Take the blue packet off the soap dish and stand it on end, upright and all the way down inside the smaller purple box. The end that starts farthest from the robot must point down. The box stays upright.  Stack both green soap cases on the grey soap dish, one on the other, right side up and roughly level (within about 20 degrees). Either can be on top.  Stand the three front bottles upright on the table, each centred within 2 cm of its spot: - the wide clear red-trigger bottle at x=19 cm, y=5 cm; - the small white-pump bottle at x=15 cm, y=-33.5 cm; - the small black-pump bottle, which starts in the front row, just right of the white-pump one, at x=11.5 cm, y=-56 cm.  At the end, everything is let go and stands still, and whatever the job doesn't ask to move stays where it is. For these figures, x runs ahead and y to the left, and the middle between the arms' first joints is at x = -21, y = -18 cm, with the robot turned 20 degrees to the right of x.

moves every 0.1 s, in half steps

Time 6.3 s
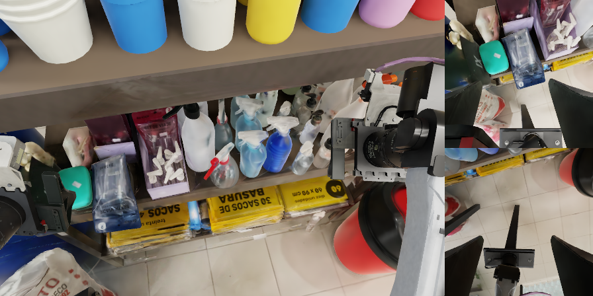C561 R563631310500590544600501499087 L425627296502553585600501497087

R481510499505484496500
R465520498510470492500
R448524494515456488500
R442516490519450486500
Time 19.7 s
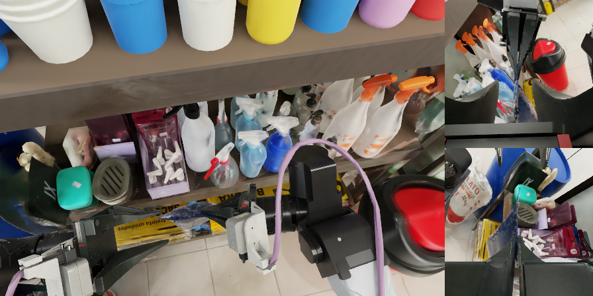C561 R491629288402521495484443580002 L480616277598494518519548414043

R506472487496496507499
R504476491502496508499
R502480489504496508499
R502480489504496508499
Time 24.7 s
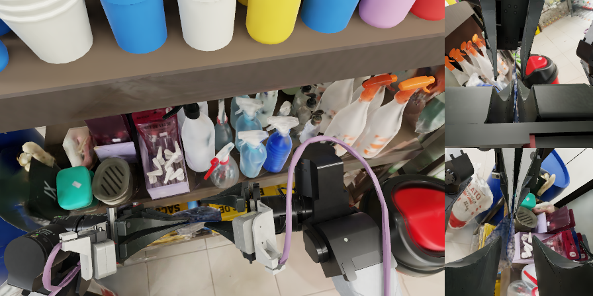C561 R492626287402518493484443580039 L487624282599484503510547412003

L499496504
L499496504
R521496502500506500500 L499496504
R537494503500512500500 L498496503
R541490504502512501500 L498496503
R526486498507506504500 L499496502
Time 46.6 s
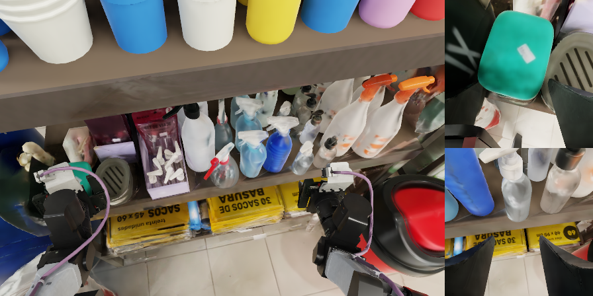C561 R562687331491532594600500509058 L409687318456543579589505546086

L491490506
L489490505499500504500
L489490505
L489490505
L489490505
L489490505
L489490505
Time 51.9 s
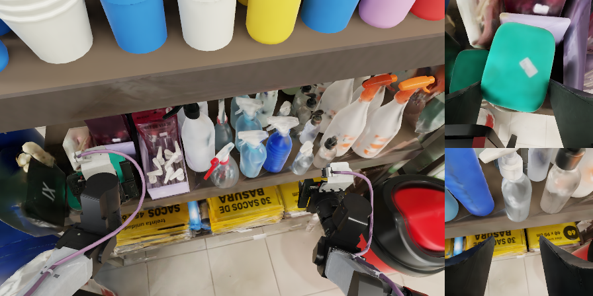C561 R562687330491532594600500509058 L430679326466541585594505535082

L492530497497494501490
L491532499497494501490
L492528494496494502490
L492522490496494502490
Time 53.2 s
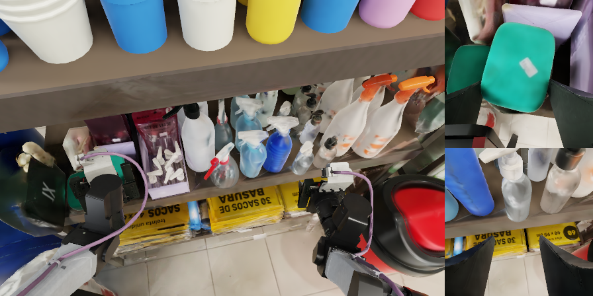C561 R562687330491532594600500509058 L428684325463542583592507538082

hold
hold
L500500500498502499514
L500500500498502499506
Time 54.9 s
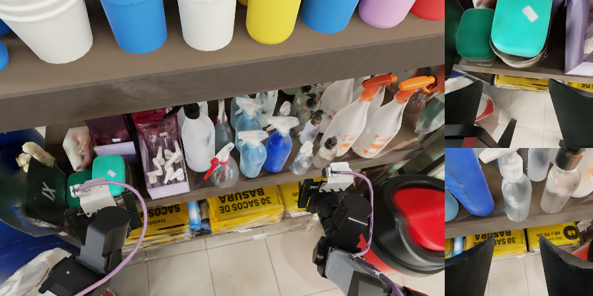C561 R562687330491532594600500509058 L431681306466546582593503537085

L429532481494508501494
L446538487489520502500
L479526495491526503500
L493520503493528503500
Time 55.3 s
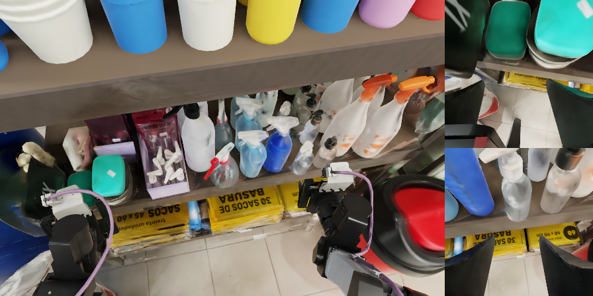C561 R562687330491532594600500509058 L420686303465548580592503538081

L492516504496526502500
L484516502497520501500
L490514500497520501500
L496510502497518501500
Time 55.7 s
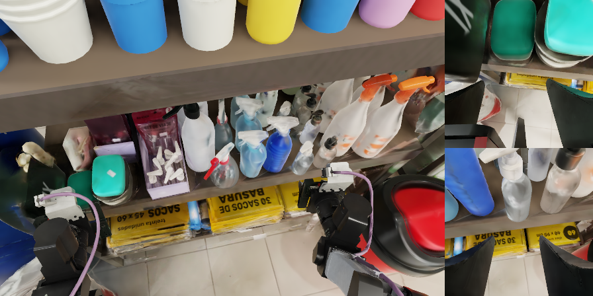C561 R562687330491532594600500509058 L415688303469548582594503534081

L498510503497516501500
L496512502497514501500
L493512500497512501500
L492512497497510501500
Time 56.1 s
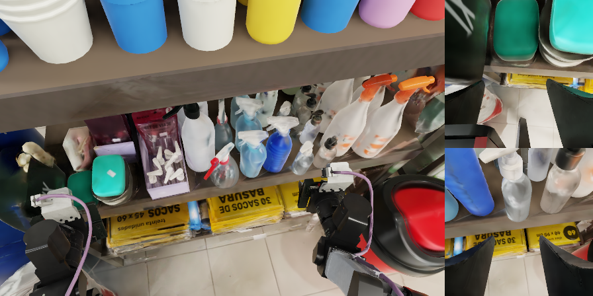C561 R562687330491532594600500509058 L413689302471549582595503531081

L496510499497510501500
L502508501498510499500
L504506501498508499500
L504504501500506500500
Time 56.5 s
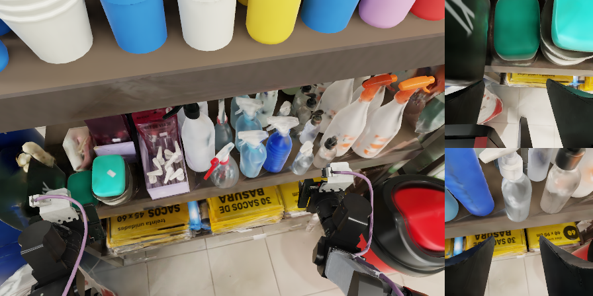C561 R562687330491532594600500509058 L413690302474550583596503529081

L503502502
hold
hold
hold
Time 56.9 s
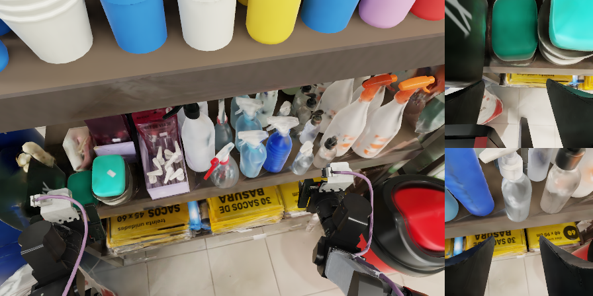C561 R562687330491532594600500509058 L413690303475549583596503527081

hold
L495518511497498501500
L490536525
L489554527492496497500
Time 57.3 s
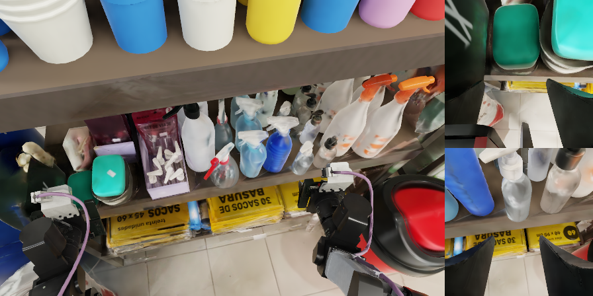C561 R562687330491532594600500509058 L412692307475547584596504527081

L492560523489494495500
L494540513491494496500
L493522517501494498500
L490504529511494502500
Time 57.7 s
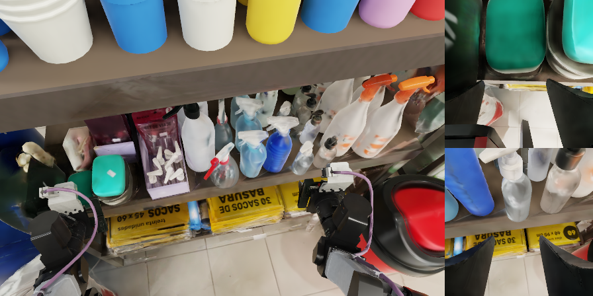C561 R562687330491532594600500509058 L410698311475549584596504527081

L490504529511494502500
L494512520506494499500
L494508515506494499500
L493506514506494499500
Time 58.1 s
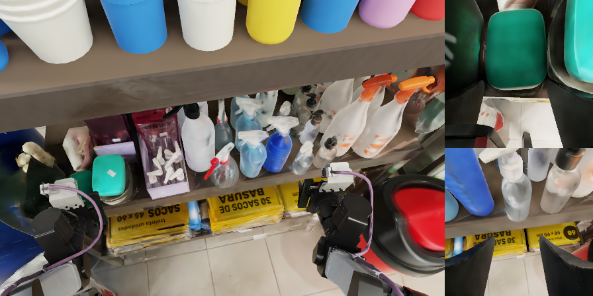C561 R562687330491532594600500509058 L409699315474543586596504527081

L494504513506494499500
L493504514506494499500
L494504515506494499500
L495502511504494498500
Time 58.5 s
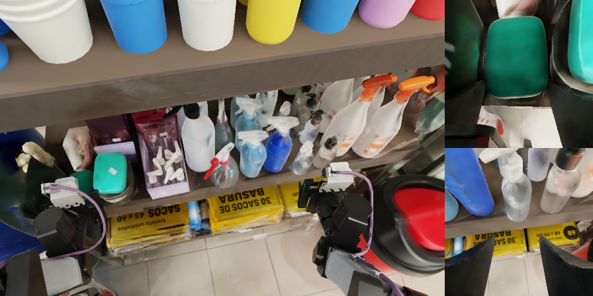C561 R562687330491532594600500509058 L408700318474540588596505527080

L496502507499494497500
L496498507501494498500
L496496507501494498500
L496496507501492498500
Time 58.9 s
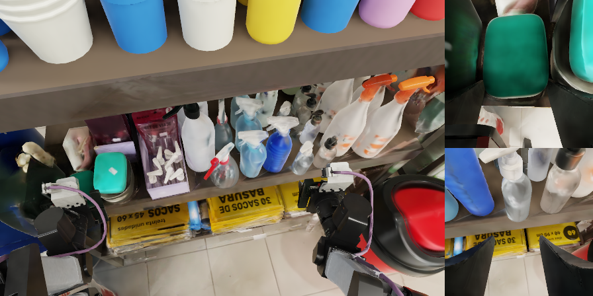C561 R562687330491532594600500509058 L408700318474541588596505527080

L494494506501492498500
L494494506501494498500
L494492508
L493490510
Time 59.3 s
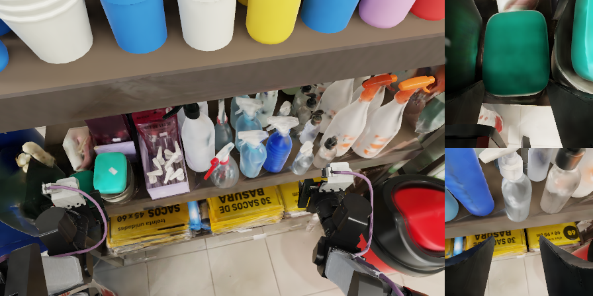C561 R562687330491532594600500509058 L408701317473542587596504528080

L493488510
L494488508
L494490508
L496490507
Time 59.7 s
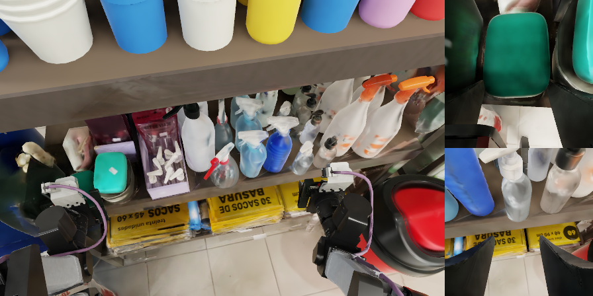C561 R562687330491532594600500509058 L408701318472542586596503529080

L496492507
L497492505
L497494505
L498494503
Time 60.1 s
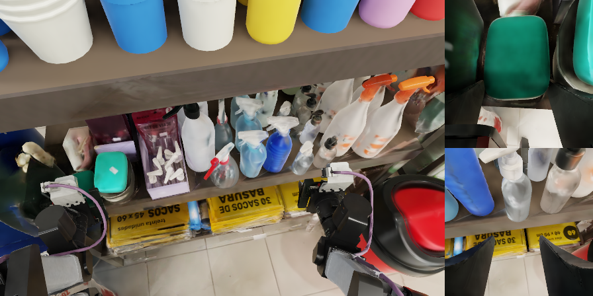C561 R562687330491532594600500509058 L408700318472541587596503529080

L499496502
hold
hold
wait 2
L500500500502500501460
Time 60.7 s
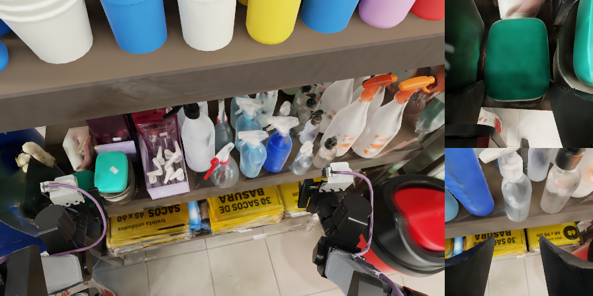C561 R562687330491532594600500509058 L408699319472540587595504530075

L500500500502500501460
L503508495498500499460
L507514493495502497460
L507514493495502497460
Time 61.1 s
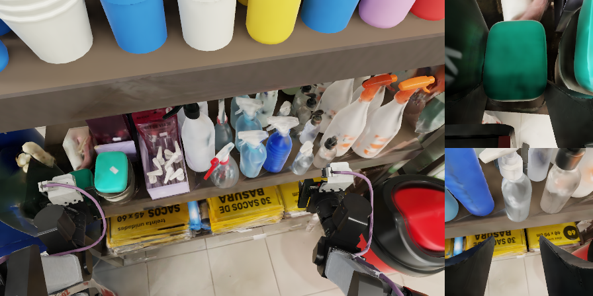C561 R562687330491532594600500509058 L407698319470538588595504531070

L507472493
L510430490
L505380496506502502490
L498350513515502506490
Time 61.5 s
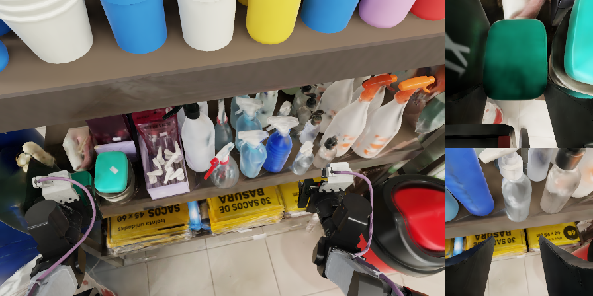C561 R562687330491532594600500509058 L408690315471546584595503530070

L497348515515502506490
L499358509512502503490
L512378511511504502490
L524394514508508503490
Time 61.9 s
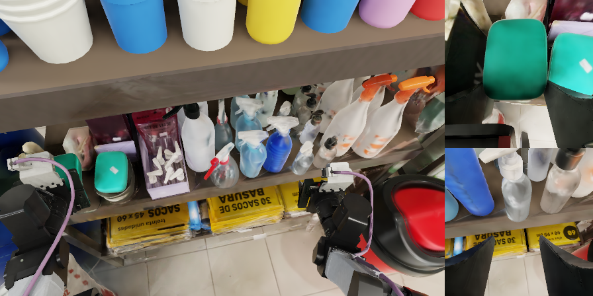C561 R562687330491532594600500509058 L409669317472542586596504529070

L550438522506514502490
L567472526504516501490
L562496523503512499490
L558504522504510498490
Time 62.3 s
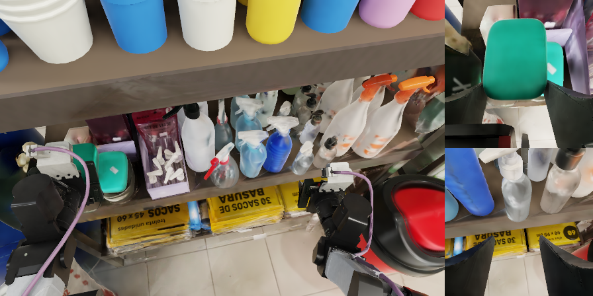C561 R562687330491532594600500509058 L420664321482540590598505517070

L553508521504508498490
L553516519499508497490
L530520509
L515530506497500498490
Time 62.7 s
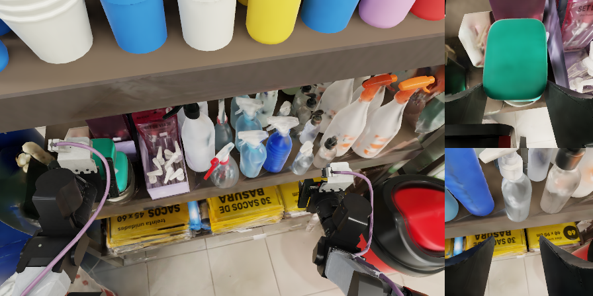C561 R562687330491532594600500509058 L428664324488539591599505511070

L510532507
L511544505
L510552500492500497490
L505542496495500497490
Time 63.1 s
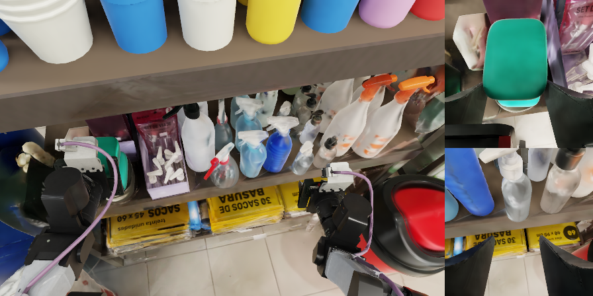C561 R562687330491532594600500509058 L430667327488538592599505511070

L502536497
L501534498
L500538500494500498490
L500540500494500498490
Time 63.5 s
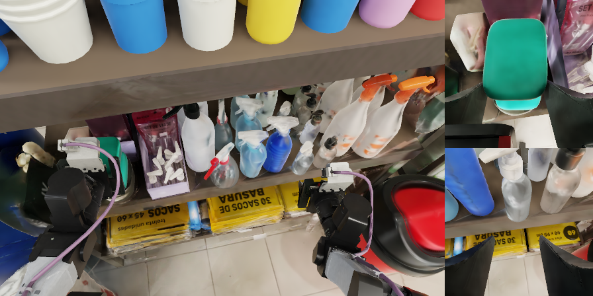C561 R562687330491532594600500509058 L430669328488538592599505511070

L501538498494500498490
L502532494494500498490
L501528491495500497490
L501524491
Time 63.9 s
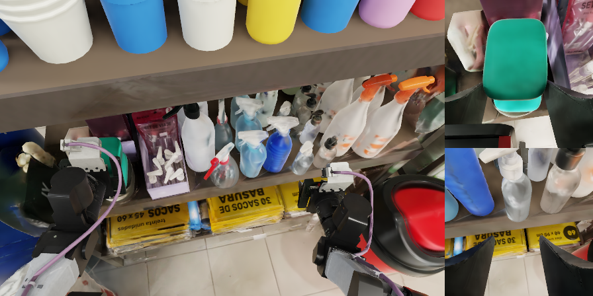C561 R562687330491532594600500509058 L430671329488538592599505511070

L501524491
L501522491
L503522492
L502518494
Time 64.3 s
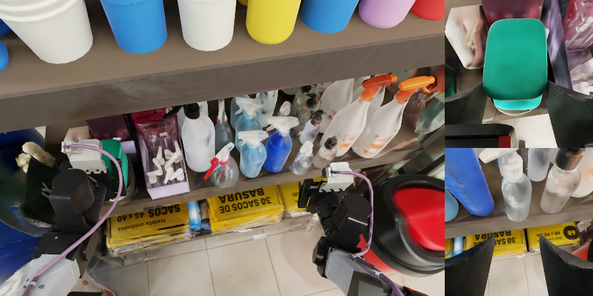C561 R562687330491532594600500509058 L430672328488539591599505511070

L502510497
L501504498
hold
hold
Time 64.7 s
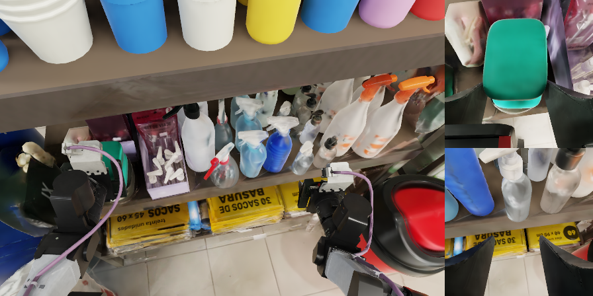C561 R562687330491532594600500509058 L430673328488540591599504511070

hold
L500500500500500500517
L500500500499500502517
L500500500499500502516
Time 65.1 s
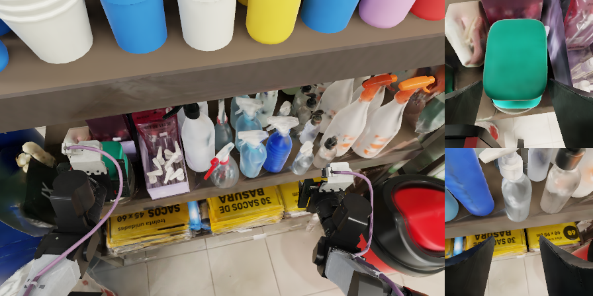C561 R562687330491532594600500509058 L430673328488540591599504511086

hold
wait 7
L501490474
L502482448
L503464432507500500500
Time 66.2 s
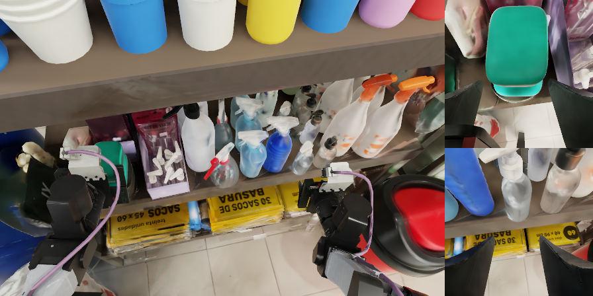C561 R562687330491532594600500509058 L430672322488542590599504511086

L506464424507500500500
L505476428
L531478451506508499493
L553474471507518497493
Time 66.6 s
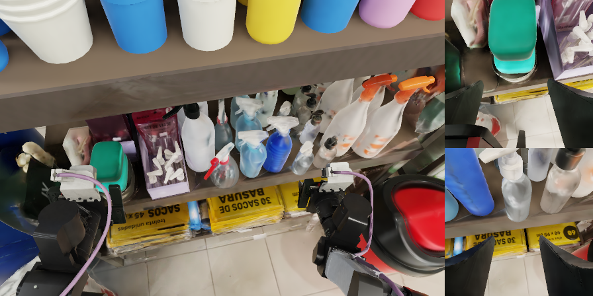C561 R562687330491532594600500509058 L434668310493540591600504505082

L572478493505524496488
L575474510505524496492
L574470519506522494500
L575464524507522493494
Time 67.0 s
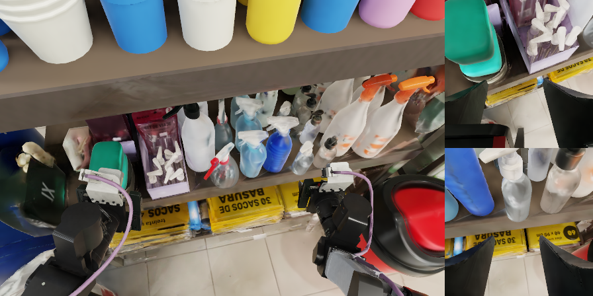C561 R562687330491532594600500509058 L448668310510542590599504487071

L577462526509522494494
L578462524507524493500
L580464525507524493493
L584462526508526491493
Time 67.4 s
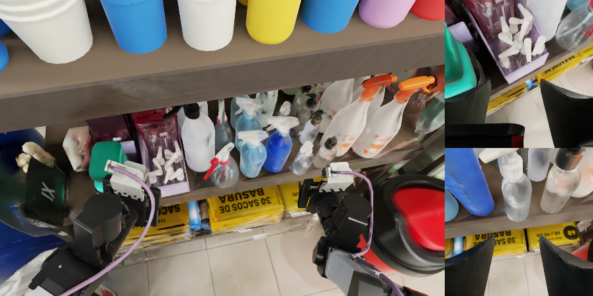C561 R562687330491532594600500509058 L460666314524541588596504473062

L587462525507528490500
L589464522506530492493
L592462521506534492493
L589464519506534492500
